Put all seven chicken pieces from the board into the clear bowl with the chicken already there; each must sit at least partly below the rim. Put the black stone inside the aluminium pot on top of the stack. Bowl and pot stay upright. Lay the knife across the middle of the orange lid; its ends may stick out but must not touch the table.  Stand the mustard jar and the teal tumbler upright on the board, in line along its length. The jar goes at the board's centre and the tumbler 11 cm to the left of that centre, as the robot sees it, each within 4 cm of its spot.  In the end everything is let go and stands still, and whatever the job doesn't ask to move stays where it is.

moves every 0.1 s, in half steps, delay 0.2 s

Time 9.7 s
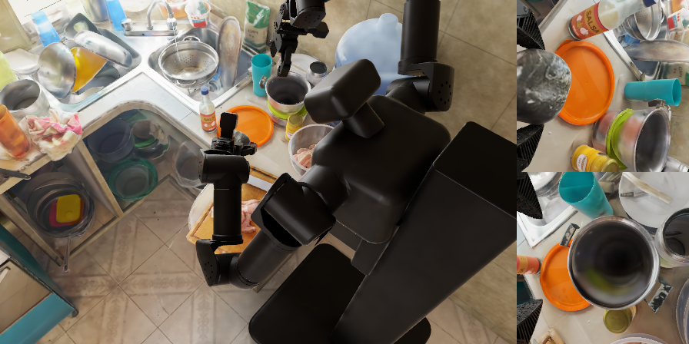C555 R511746527476597505520510403095e589637497 L483779480515562577598500481084e485750353

L528554613502500499490
L524556605
L517550572
L511548541
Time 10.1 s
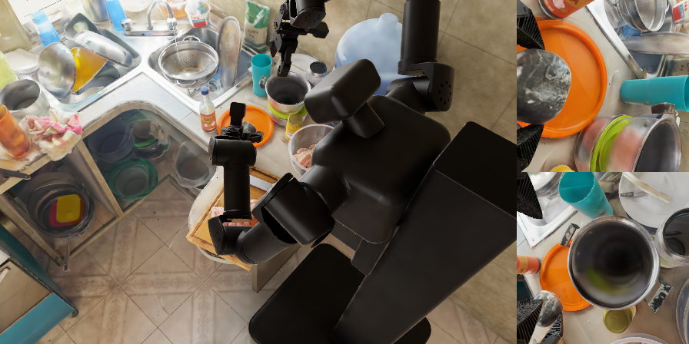C555 R511746527476597505520510403095e589637497 L488792502514562577598499482084e490750371

L501538520e488492509
L501526512e480490501
L496504507
L497498503
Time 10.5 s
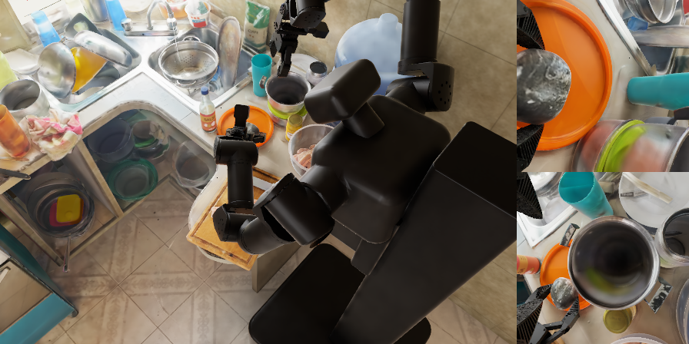C555 R511746527476597505520510403095e589637497 L491803510515562577598499482084e492749378

hold
hold
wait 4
L498498501502498501514
L498496501502498501512
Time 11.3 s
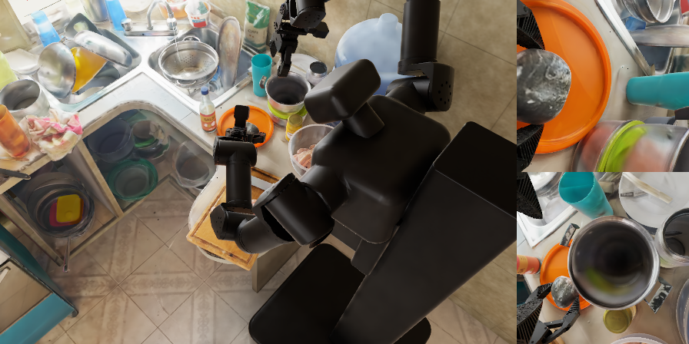C555 R511746527476597505520510403095e589637497 L490803510515561577598500482084e490748378

L500476484500500500510
L495462464499500498506e468496465
R485530481502482493500 L489442449500500500500e458494449
R472560464503466487500 L487438435497502505500
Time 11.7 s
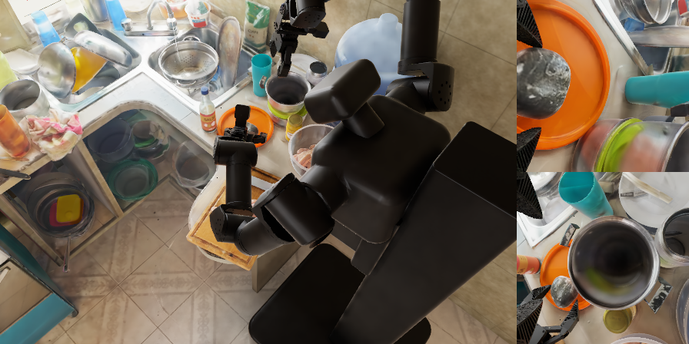C555 R511746527476597505520510403095e588637497 L491800508515561578598499482094e489748375

R458588443503452481500 L510444414490514509500
R451598439505444478500 L519462392479524516500
R442600429503440479500 L530476380475532521500
R438598430503440479500 L541482380471536524500
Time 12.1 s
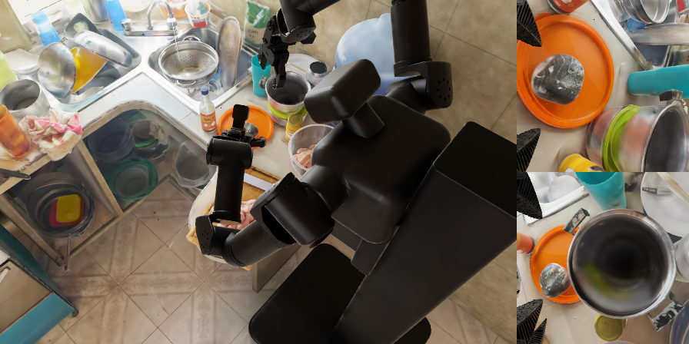C555 R505758521484599503546510412095e576641496 L490790492517567572597502476095e480745366

R437588434503446479500 L540488376469536525500
R436580436503450481500e408580475 L540484378471536524500
R456564458503468489500e446572492 L535488375469538525500
R480558470498486494500 L533488373469538525500
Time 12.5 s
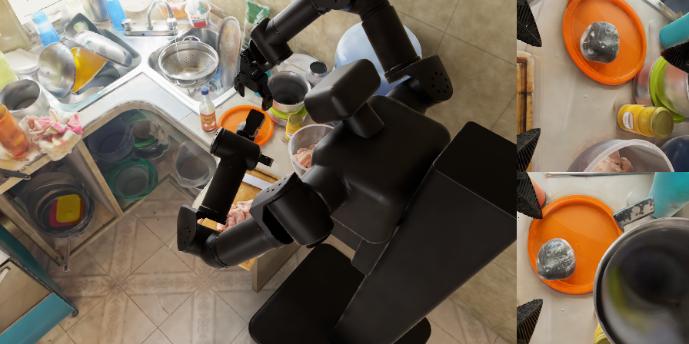C555 R492775509498600503578503438095e555652492 L498787466520584551587508451095e467736362

R497532488 L514488372468538527500
R498510492 L490486360465542530500e425342545
R498500499e512514515 L456490367465542532500e437340529
Re515518519 L426498402475534529500
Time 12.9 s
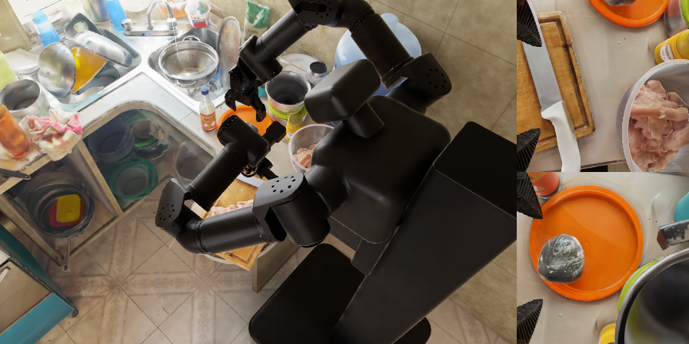C555 R488784504502600503585500447095e548661491 L506786440519595525570505428095e455719366

R500504492 L449516441482522519500
L475528469487514514500
L493520489493508506500e503474528
L499508496e500480515
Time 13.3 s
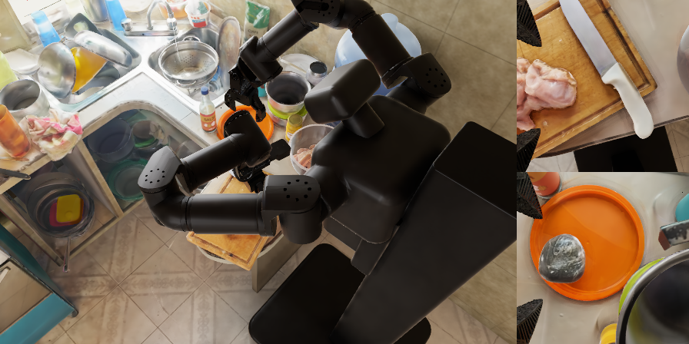C555 R488784504502600503585500447095e549663493 L497787422506600505552501415095e448696369

L494502502
hold
hold
hold
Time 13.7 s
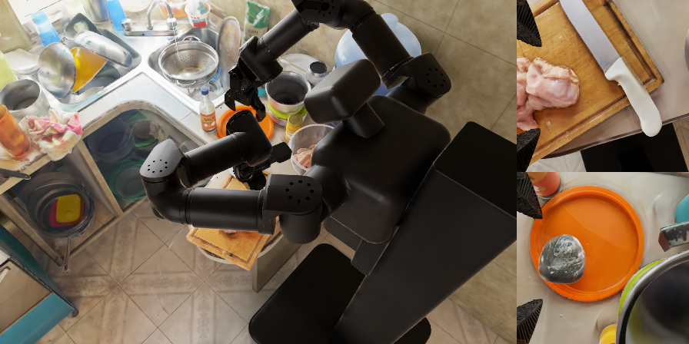C555 R488784504502600503585500447095e550663493 L496788422504600503550501414095e448693372

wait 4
R498524499502500499500
R497548497505500497500
R498562494505500497500
R501564496503500497500e488560501
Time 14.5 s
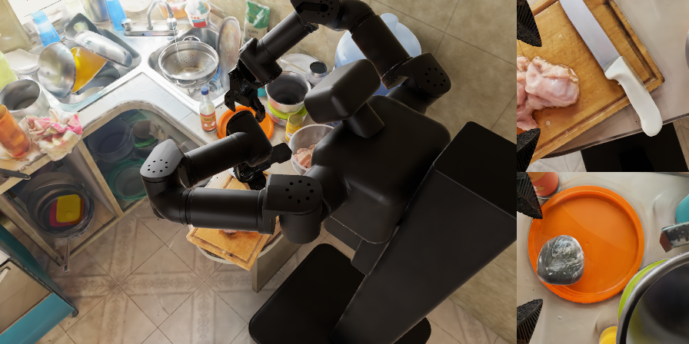C555 R488785504502600504585500447095e549664493 L497789422504600503550501414095e448693372

R504560501e498562509
R503558495
R504548501
R501542502
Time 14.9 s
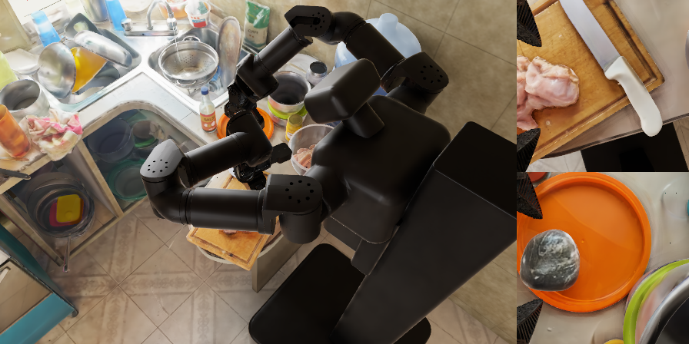C555 R488799504504600507585500447095e546675493 L497789422504600503550501414095e448693372

R501524502
R500510500e505516505
Re505508505
hold
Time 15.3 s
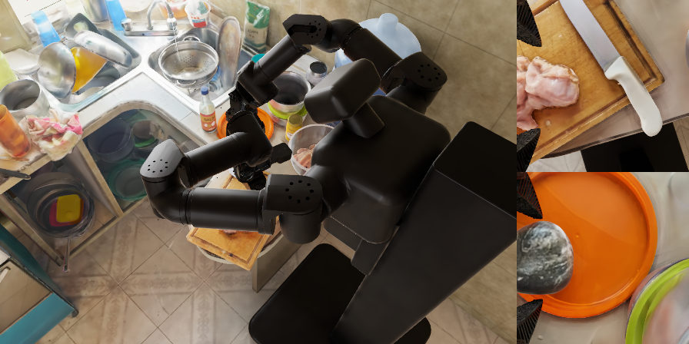C555 R488805504504600506585500447095e545681492 L497789422504600503550501414095e448693372

hold
hold
hold
hold
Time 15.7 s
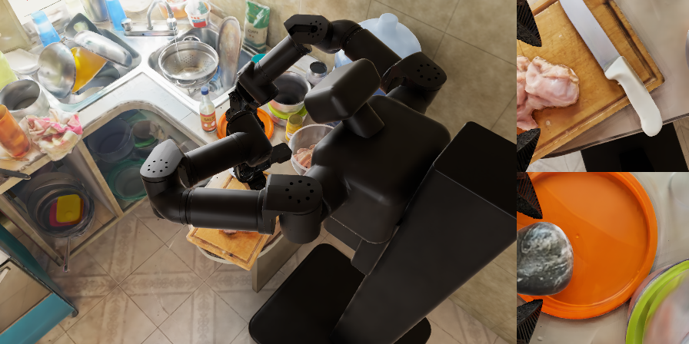C555 R488805504504600506585500447095e546682493 L497789422504600503550501414095e448693372

R498498501500500500460
R500498500500500500460
R500500500500500500460
R500500500500500500460
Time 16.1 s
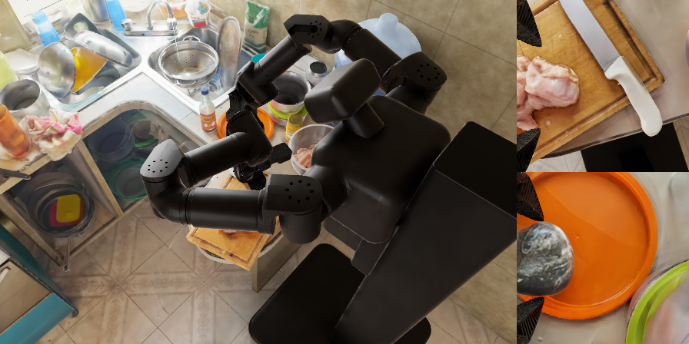C555 R488805504504600506585500447087e546682493 L497789422504600503550501414095e448693372

R500474500500500500460e516494512
R500450500500500500460e521478517
R502412499501506502490
R507382502502512501490
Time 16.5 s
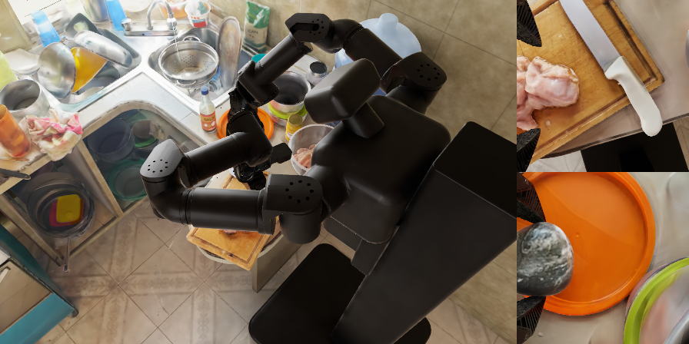C555 R489803504505600506585499447084e548680494 L497789422504600503550501414095e448693372

R519366501504528501490
R532366502504542501490
R542370503504546499490
R546372511504550499490
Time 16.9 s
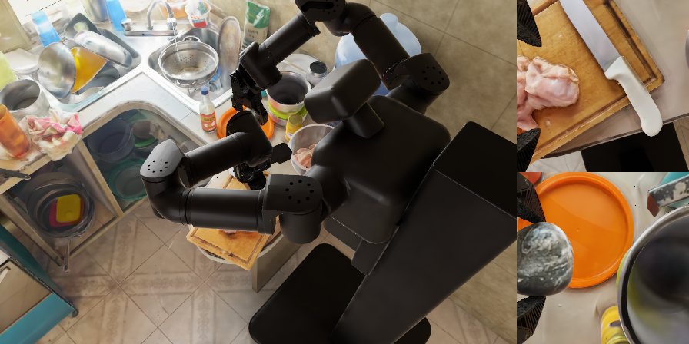C555 R494782503508599506575498434084e553668497 L497789422504600503550501414095e448693372

R553392536504552501490e552458515
R560410561504554501490e554468517
R571444587504556499490
R567464604506552498490
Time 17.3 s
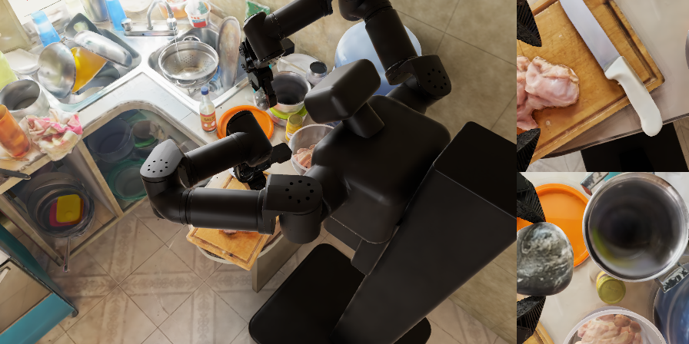C555 R507760506513599504546498411084e562657499 L497789422504600503550501414095e448693372

R569492604503548497490
R566510592501544498490e521504511
R545548554501526498490e506516509
R524572527504508499490
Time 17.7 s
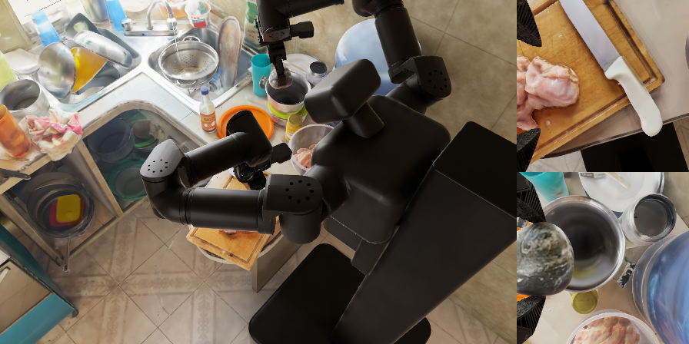C555 R520755525516599501512499401084e570657503 L497789422504600503550501414095e448693372

R512574499
R516564498
R510552499
R508550498e492518502
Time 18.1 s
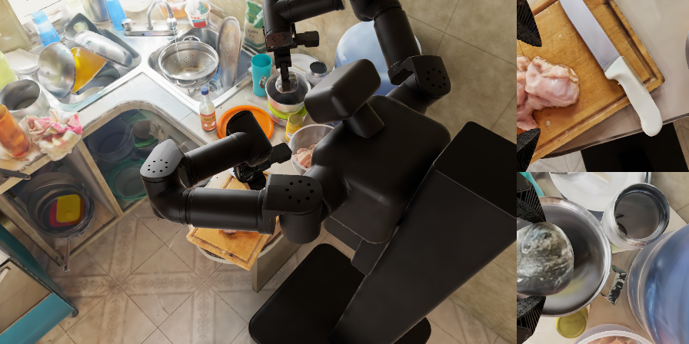C555 R526768531516599501505501400084e571662505 L497789422504600503550501414095e448693372

R508548498e490516501
R511546503
R509538502
R508530500
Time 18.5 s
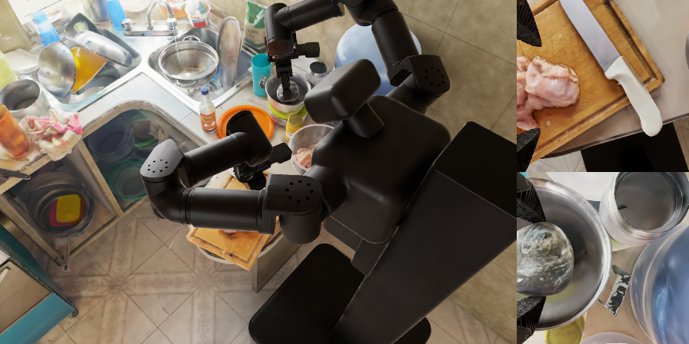C555 R527779531516599501505500400084e570667506 L497789422504600503550501414095e448693372

R504516501
R502504501
hold
hold
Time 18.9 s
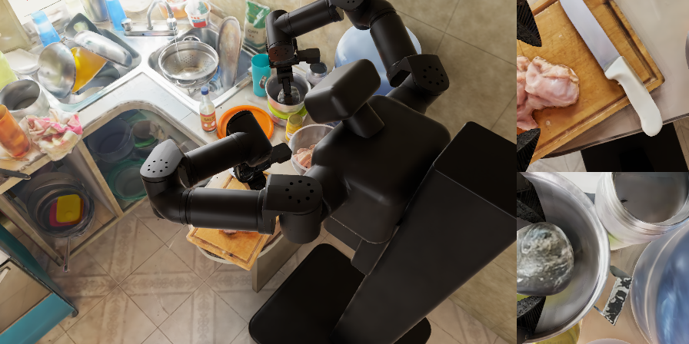C555 R528784530516599501505500400084e569670506 L497789422504600503550501414095e448693372

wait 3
R499498502500502500514
R498498501500502500508
R500498500500500500506
R501502498
